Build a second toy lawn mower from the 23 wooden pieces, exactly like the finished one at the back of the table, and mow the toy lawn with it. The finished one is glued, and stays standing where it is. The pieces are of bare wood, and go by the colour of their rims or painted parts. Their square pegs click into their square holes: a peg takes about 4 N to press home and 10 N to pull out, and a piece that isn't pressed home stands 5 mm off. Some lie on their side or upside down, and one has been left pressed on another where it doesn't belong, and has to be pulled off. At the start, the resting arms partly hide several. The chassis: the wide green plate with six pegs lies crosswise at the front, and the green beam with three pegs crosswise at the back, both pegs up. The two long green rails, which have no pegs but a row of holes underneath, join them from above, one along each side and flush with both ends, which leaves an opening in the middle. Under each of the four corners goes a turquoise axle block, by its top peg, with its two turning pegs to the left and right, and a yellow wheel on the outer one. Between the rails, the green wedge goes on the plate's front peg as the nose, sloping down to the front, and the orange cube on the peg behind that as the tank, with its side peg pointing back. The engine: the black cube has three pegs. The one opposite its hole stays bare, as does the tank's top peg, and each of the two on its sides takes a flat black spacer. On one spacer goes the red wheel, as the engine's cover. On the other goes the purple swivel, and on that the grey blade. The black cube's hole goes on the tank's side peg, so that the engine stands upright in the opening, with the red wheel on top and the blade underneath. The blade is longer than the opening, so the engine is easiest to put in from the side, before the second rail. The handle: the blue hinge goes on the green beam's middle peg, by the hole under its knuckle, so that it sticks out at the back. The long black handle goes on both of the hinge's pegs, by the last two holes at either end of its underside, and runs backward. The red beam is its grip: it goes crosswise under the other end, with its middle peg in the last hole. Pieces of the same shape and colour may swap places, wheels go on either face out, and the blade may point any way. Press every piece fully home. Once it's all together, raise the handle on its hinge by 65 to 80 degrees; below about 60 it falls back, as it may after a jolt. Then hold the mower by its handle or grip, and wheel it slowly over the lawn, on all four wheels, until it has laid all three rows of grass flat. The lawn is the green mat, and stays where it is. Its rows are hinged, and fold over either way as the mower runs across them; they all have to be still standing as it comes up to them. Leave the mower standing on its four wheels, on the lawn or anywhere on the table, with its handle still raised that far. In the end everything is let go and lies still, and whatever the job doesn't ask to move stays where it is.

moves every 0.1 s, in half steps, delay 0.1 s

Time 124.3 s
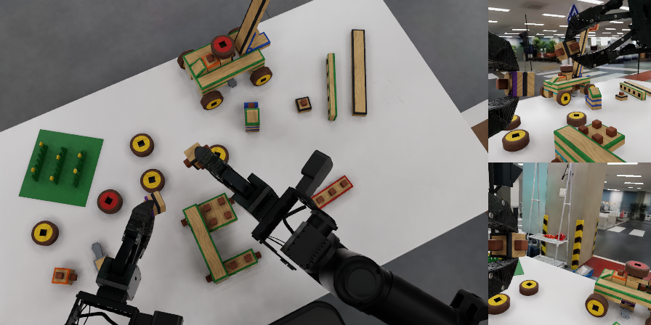C572 R476702321429529565530595491031e594690232 L454710303524515596504598483031e409667167

L538468551512486452490
L552474548508492469490
L534480529506496485490
L512488511
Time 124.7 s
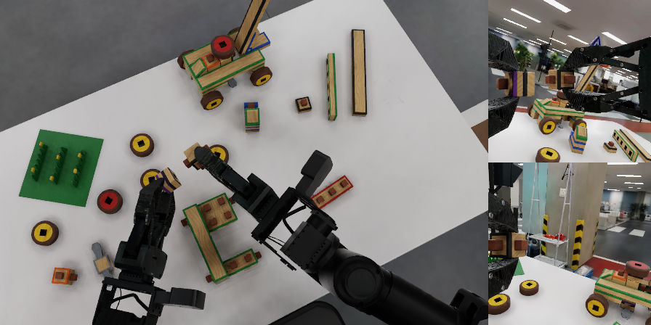C572 R476702321429529565530595491031e594690232 L462705311520503598530595491031e416676171

L497494503
L501494504
L501494504
L501492504
L501494502
L501494502
L501496502
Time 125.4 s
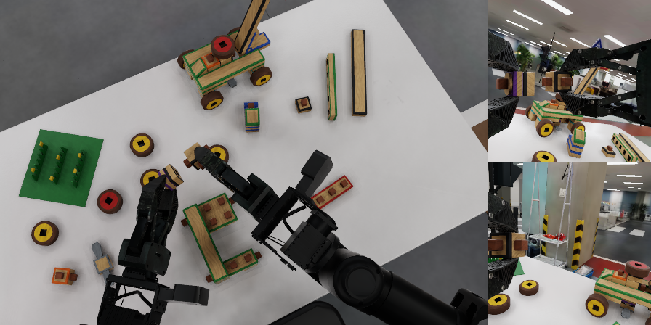C572 R476702321429529565530595491031e594690232 L461705311520503598530595491031e417677171

hold
hold
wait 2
L509496506
L517494515500498500490
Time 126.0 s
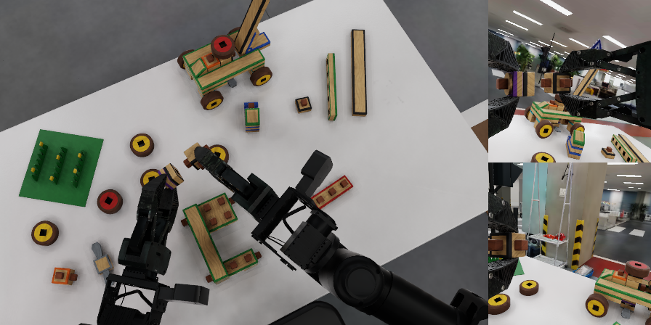C572 R476702321429529565530595491031e594690232 L462705312520503598530595491031e418677172

L517494513
L516498508
L507500504
L504502501
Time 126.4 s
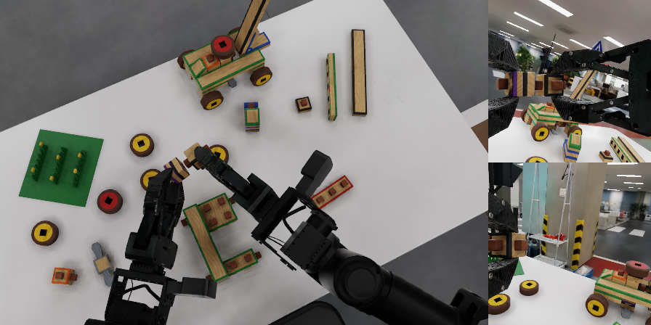C572 R476702321429529565530595491031e594690232 L465703314519502598530595492031e419679174

hold
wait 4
L501502502500502502490
L505502503
L507498504
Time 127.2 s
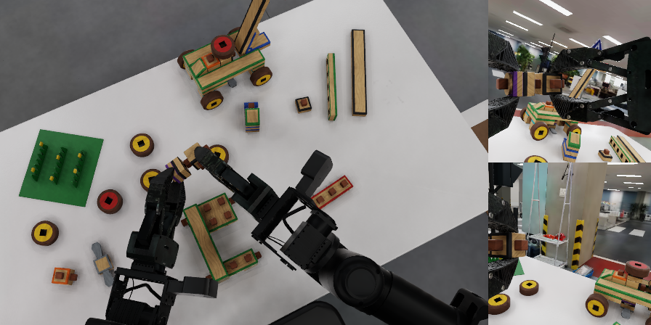C572 R476702321429529565530595491031e594690232 L465704314519503598529595491031e420679174

L509498504
L507498504501500502490
L509498504498500501490
L507500504494498499490
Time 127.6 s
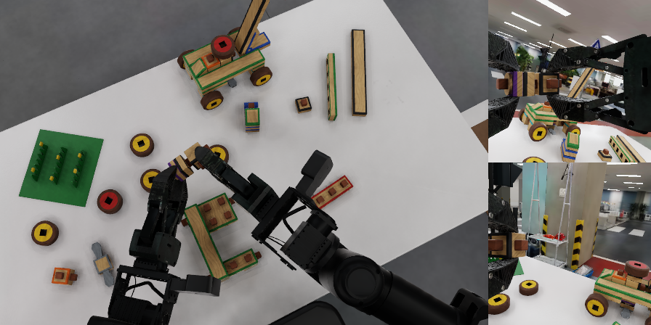C572 R476702321430529565530595490031e594690232 L466704315519504598528596491031e420679175

L507496506500498498490
L507494506506498500490
R499500496 L507496504503502497490
R497500495 L508494502498504493490
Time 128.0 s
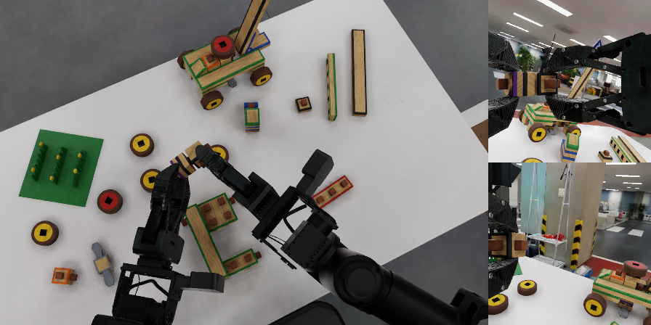C572 R476702322430529565530595490031e594690232 L467703316518503598529595492031e421680176

R497500495 L506494500500504500490
R497500495 L508496500505502505490
R497502495 L508500500499500504490
L510502502492500498490
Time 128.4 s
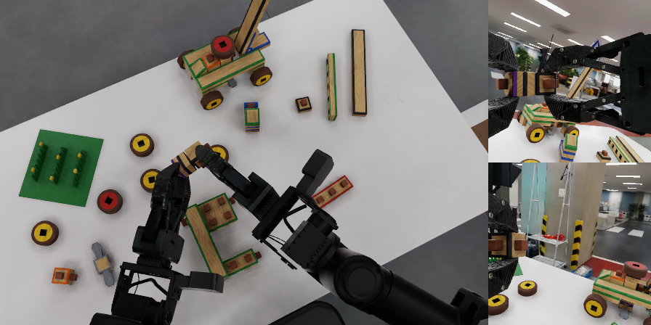C572 R476702322430529565530595490031e594690232 L468703316519503598527596491031e421680176

L509498504499500498490
L507494506506498500490
R497498497 L507496504504500499490
R495500495 L506496501499502496490
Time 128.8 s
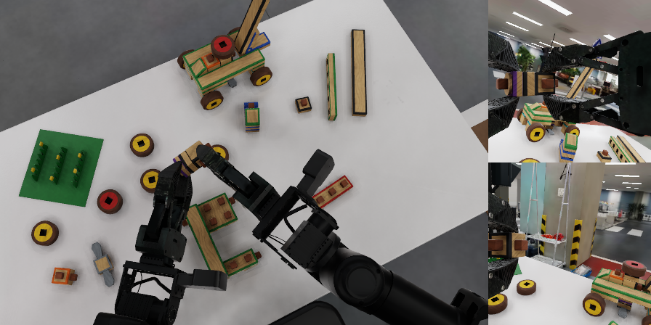C572 R477701322430529566530595490031e594690232 L468703317518503598528596492030e422681177

R495500495 L506496500
R495500495 L504496499500502500490
R495500495 L506496500
R495500495 L506496501
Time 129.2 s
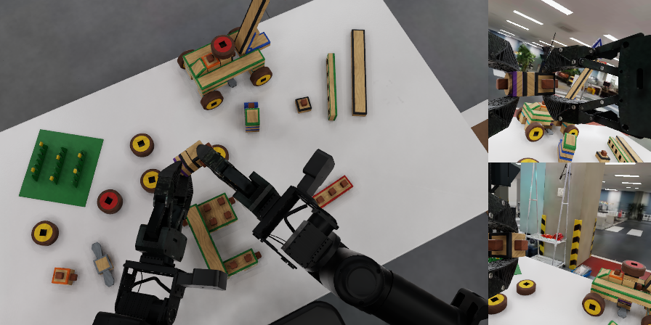C572 R477701322430529566530595490031e594690232 L468703317519504598529595491030e422681177

R495500495 L506496501
R495500495 L506496500
R495500495 L506496500
R495500495 L508496502
R495500495 L500500500
R495500495
R495500495
R495500495
R495500495
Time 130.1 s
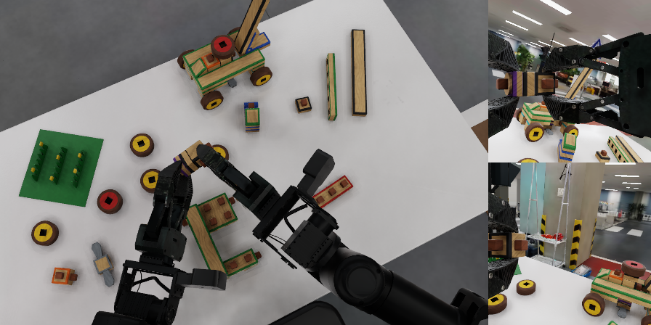C572 R477701322430529566530595490031e594690232 L468703317519503598529595491030e422681177

R495500495
R495500495
R495500495
R495500495
R495500495
R495500495
R495500495
R495500495 L502498500500500500518
R495500495 L502498500500500500518
R495500495 L500500500500500500516
R503498505 L500498498500500500507
R503498505 L500498485
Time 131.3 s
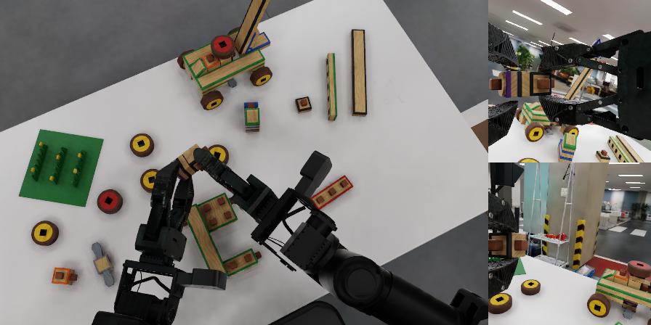C572 R475702321429529564530595491031e594690232 L469703317519503598529595491046e421680176

R503498505 L496500474
R503498503 L486502449
L483500430
L488502451
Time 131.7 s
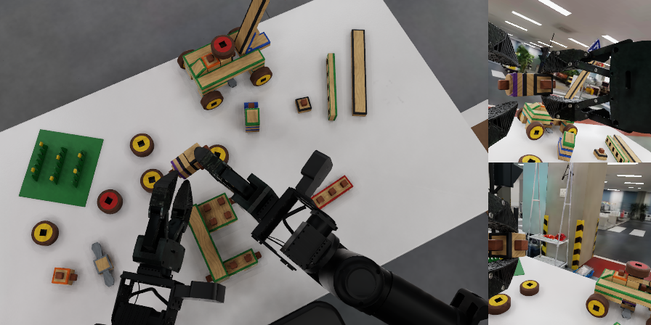C572 R476701321429529565530595491031e594690232 L467702308519503598529595491046e419679172

L496504483
hold
hold
hold
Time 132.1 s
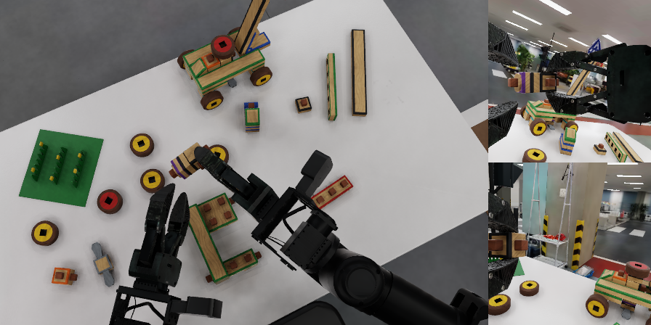C572 R476701321429529565530595491031e595690233 L467702306519504598529595491046e416675167

R488512491510488494490 L480516480491502518500
R474522481521476491490 L464534464482506537500
R467532475528468487490 L450544452476510554500
R466536473531464485490 L449544450473512563500
R467534475528466487490 L442548446472512569500
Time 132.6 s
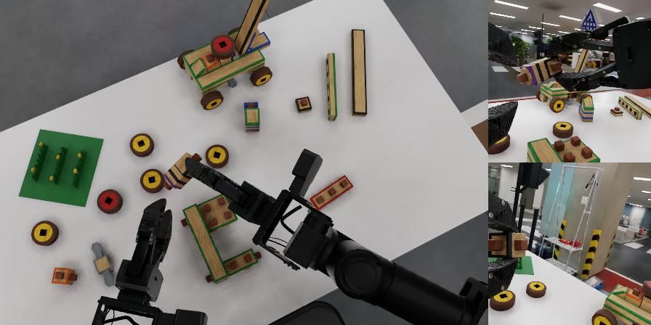C572 R470706316419523553536592514031e597688239 L458711298520527594492596474046e409667164

R471532478526470488490 L443550442469514571500
R483518487515484491490 L439552441467514572500
R494508499505496497490 L439550441469514573500
L440550443469514573500
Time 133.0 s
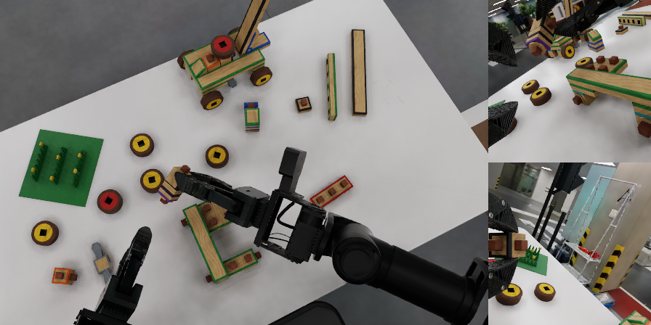C572 R466710313414522545538588529031e599686244 L445722286506555583443571458046e403657162

L441552441467514572500
L444546446470514569500
L445544449470512567500
L450542452475510556500
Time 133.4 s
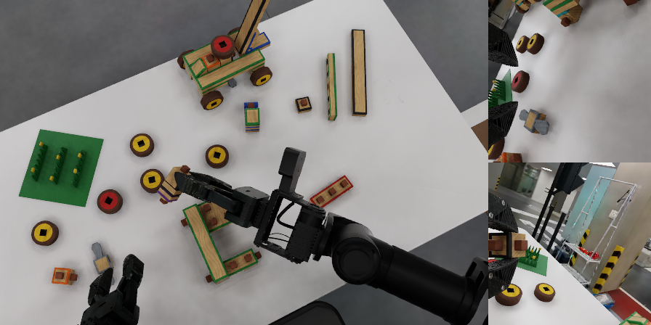C572 R466710313414522545538588529031e598686244 L433732273480570569414522453046e401654163

L459538460480510546500
L473524475487504526500
L495508495496502507500
hold
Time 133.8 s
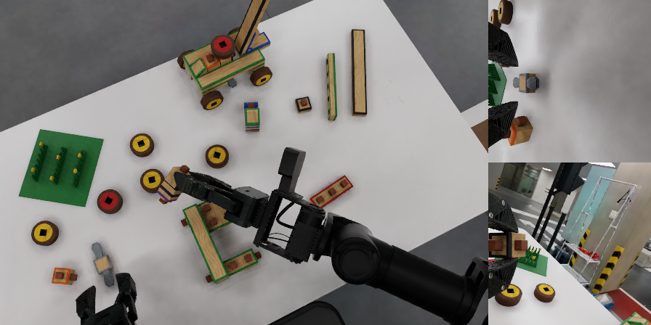C572 R466710313414522545538588530031e598686244 L427737268469570564410500456047e401655164

Le503506495
Le504506493
hold
hold
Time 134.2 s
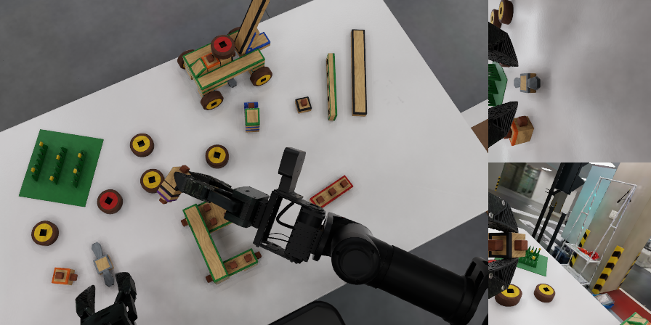C572 R466710313414522545538588530031e598686244 L427737268469570564410500456047e402656164

L494514515
L486526529
L480534536
L478536536
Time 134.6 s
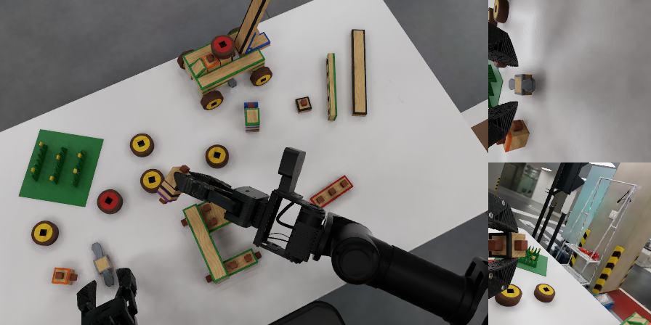C572 R466710313414522545538588530031e598686244 L426742273469571564410500457047e403659167

L485528527
L487518517
L493508511
L495504505
